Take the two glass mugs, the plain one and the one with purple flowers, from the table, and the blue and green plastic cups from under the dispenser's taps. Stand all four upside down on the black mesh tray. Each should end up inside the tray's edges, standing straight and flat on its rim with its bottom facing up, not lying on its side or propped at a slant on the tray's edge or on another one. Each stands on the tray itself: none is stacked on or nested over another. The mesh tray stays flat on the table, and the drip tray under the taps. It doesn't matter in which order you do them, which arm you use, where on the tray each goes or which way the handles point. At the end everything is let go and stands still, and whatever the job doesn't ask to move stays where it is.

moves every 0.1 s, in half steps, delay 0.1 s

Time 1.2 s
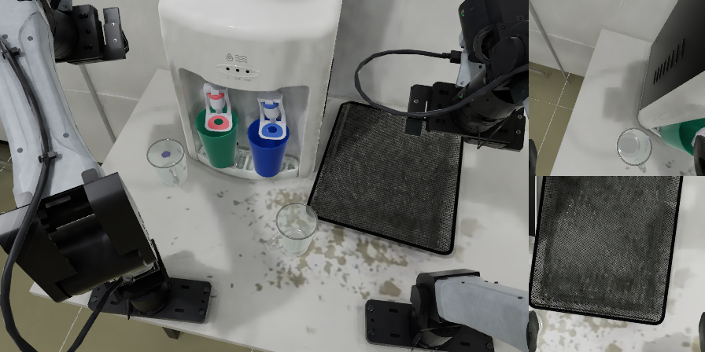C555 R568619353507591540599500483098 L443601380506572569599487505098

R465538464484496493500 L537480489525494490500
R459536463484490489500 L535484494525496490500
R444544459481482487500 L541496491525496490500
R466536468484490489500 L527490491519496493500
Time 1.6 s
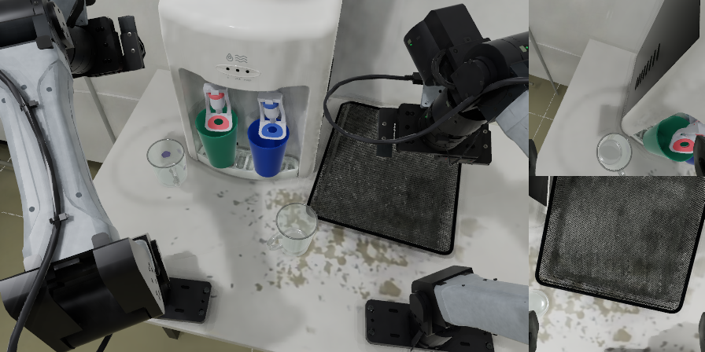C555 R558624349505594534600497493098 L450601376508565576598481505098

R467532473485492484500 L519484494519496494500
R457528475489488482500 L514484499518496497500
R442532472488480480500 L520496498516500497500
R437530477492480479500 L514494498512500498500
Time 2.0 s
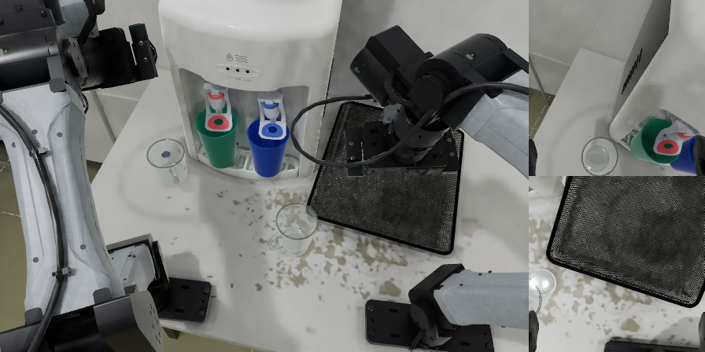C555 R547629346506596529600492505098 L454600374510558581598479503098

R436524485498484480500 L502488502510498500500
R433520490502486479500 L497486507508498501500
R451508499505492485500 L497490507506498501500
R448500507511496492500 L499490504506498501500
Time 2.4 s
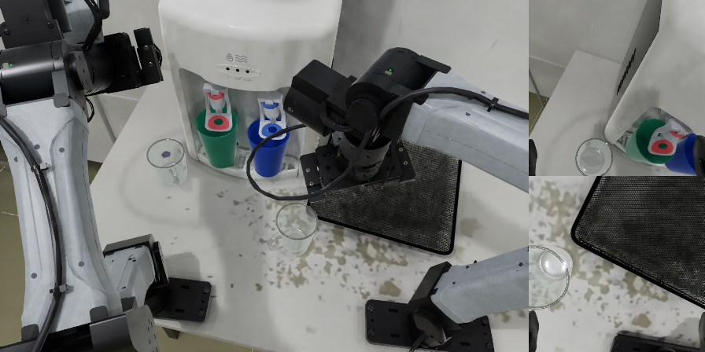C555 R535635342511596526597483519098 L454600373510557582598478503098

R441496513515496493500 L499490504
R425498511517492493500 L499492504
R441498511513494494500 L500496502
R444498516516498497500
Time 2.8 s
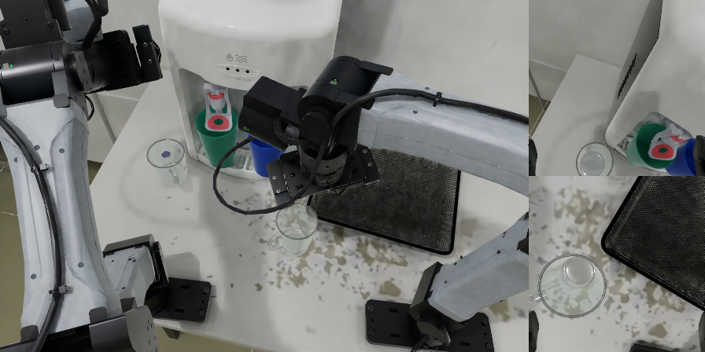C555 R523636343512594531595481523098 L454599374509555583598478504098

R440496519520500498500
R425498522522498498500
R442500517518500499500
R443500520518502501500
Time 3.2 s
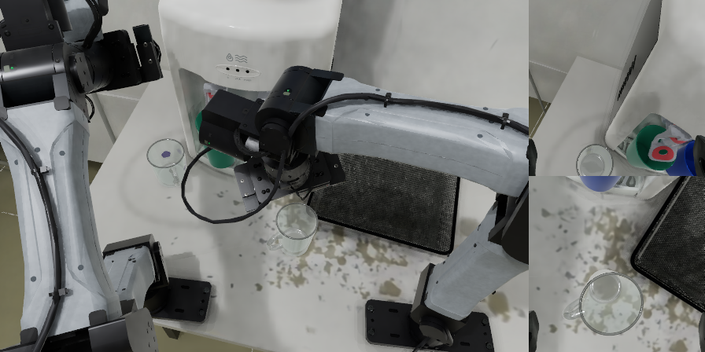C555 R512638345510592537595480524098 L454599374509554584598478504098

R439498523521504502500
R421498526525504504500
R441500523521504502500
R443502524521504504500
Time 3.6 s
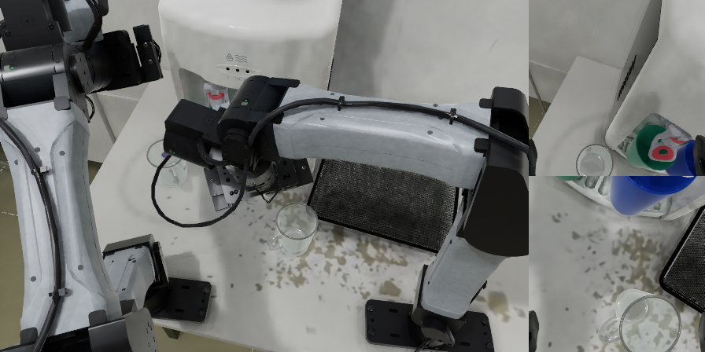C555 R500640347508589544596481522098 L454599374509554583598478504098

R440500527523506506500
R422502530526506508500
R437504523521504504500
R440506527521506506500
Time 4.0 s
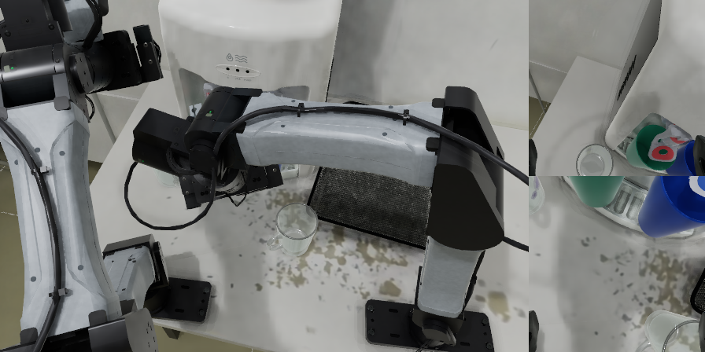C555 R489642350504586551597484519098 L454599374509554583598478504098

R439504531524508510500
R423504536526510512500
R442504527522508508500
R440508529522508510500
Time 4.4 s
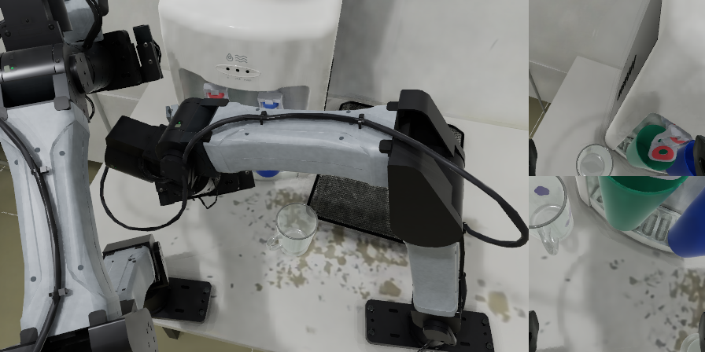C555 R479644354501582558598489515098 L454599374509554583598478504098

R441508533524510512500
R426512542527512513500
R443510533522510510500
R451512531520508509500
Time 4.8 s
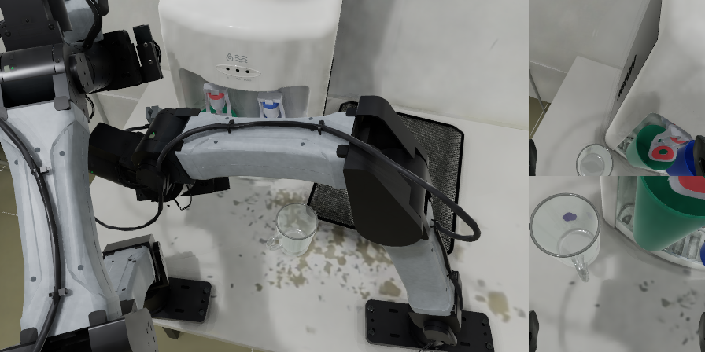C555 R468648359498577564599495509098 L454599374509554583598478504098

R457510530520508509500
R455510532520508509500
R459512532518508507500
R472510525515508503500
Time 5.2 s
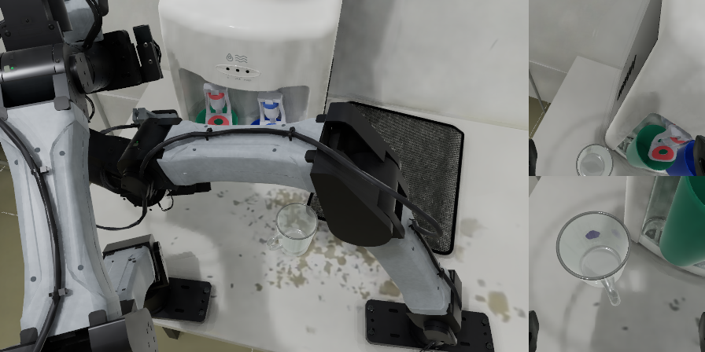C555 R462651362496573568600499507098 L454599374509554583598478504098

R480506526513508504500
R488506524513508502500
R494506523510506500500
R494510521510506498500
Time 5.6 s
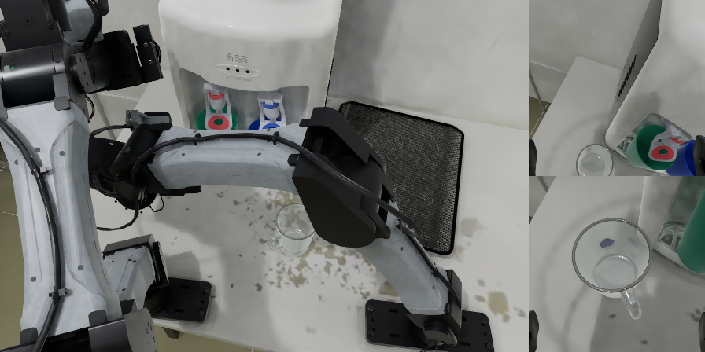C555 R458652364494571570600502506098 L454599374509554583598478504098

R496510521510506498500
R496510525510506498500
R498510525508506497500
R502504522508506497500
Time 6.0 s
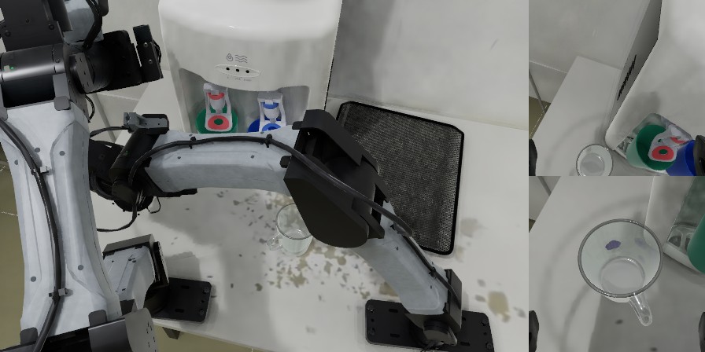C555 R457654366494570571600504505098 L454599374509554583598478504098

R503502518507506495500
R506500513507504495500
R506500511507504495500
R510502510507504495500
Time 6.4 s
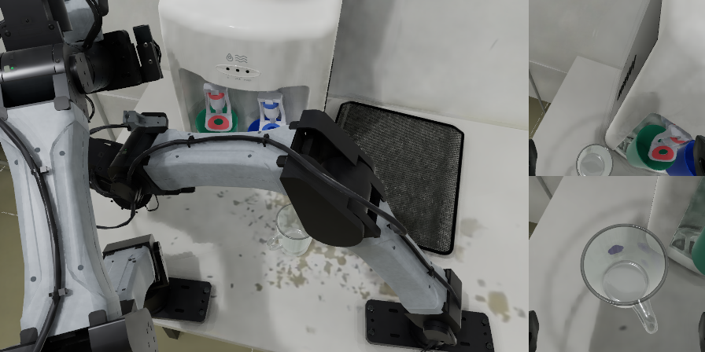C555 R456654366494570572600505504098 L454599374509554583598478504098

R510502510507504493500
R508502509505504493500
R507504505503502495500
R507502503
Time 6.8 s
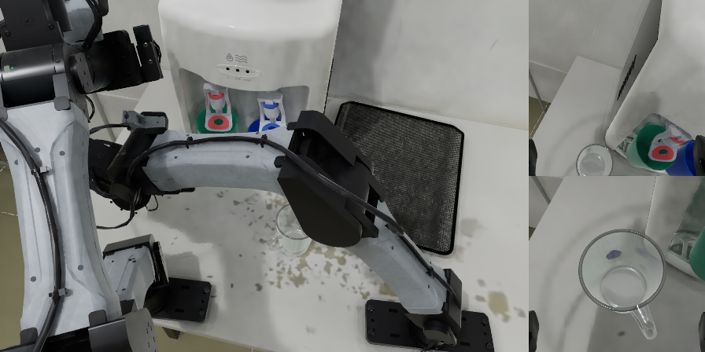C555 R456654367496567574600503503098 L454599374509554583598478504098

R506498501
R506500501
R506500499
R504500497
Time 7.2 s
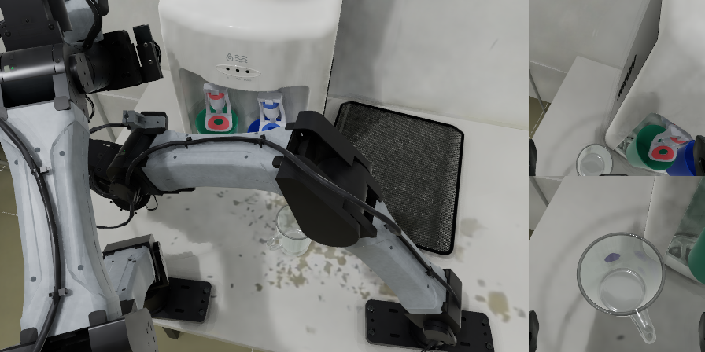C555 R457654368496567574600503503098 L454599374509554583598478504098

R504500497
hold
hold
R500494498
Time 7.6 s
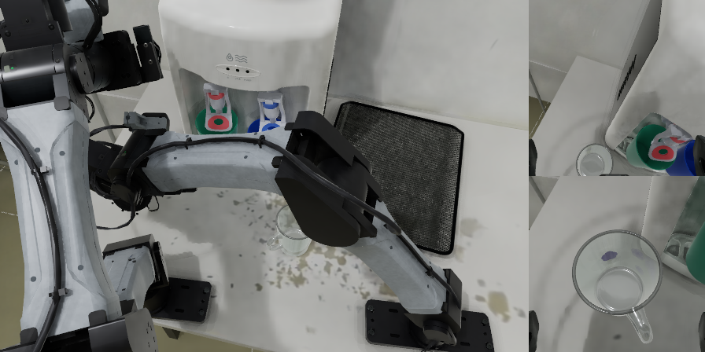C555 R457655368497567574600502503098 L454599374509554583598478504098

R498494498
R498494498
R494500513
R488508526500498502500
R491522540
R488532547
R487540539
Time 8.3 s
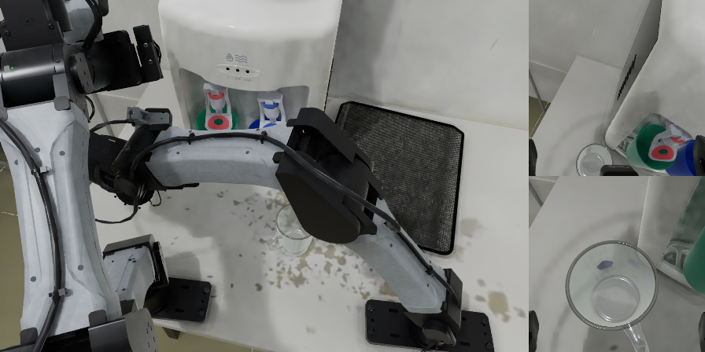C555 R458654373497566575600502501098 L454599374509554583598478504098

R485550529
R483554519496494499500
R484554515495494497500
R486548511495494497500
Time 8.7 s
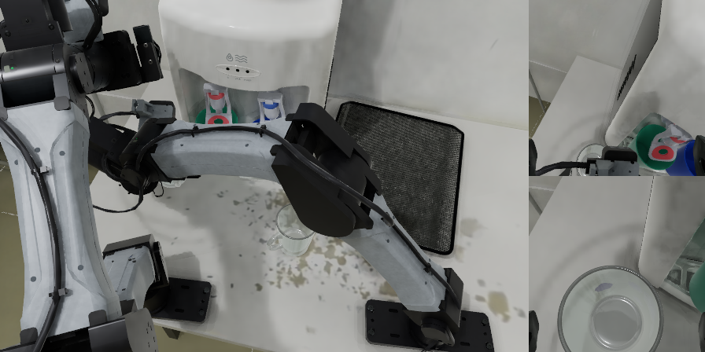C555 R458657377497566575600503501098 L454599374509554583598478504098

R488546510493496497500
R489544508494496499500
R490542510494498499500
R488542512
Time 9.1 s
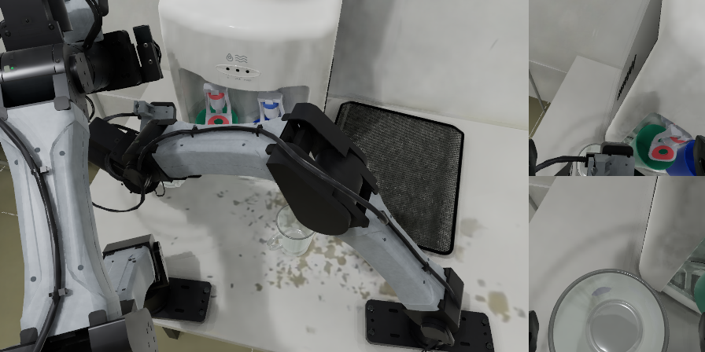C555 R458659379497566575600502501098 L454599374509554583598478504098

R490544512
R487538508
R487530504
R484528501
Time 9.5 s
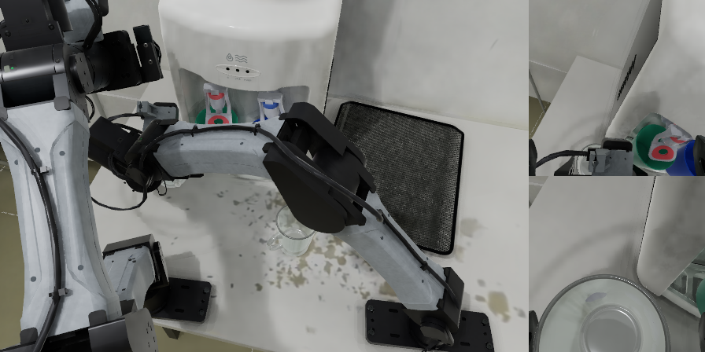C555 R458661381498566575600502501098 L454599374509554583598478504098

R486528499
R486528499
R486528499
R488524500
